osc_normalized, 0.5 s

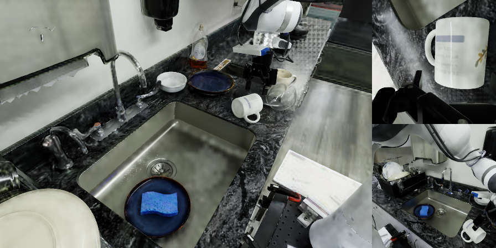R 416 -321 236, -17 26 -95, 88 -40 -27, 87. Camera 204 447 693, 43 -62 -65, -79 -61 5

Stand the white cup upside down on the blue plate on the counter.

[-0.033, -0.068, -0.006, 0.385, -0.173, -0.125, -1.00]
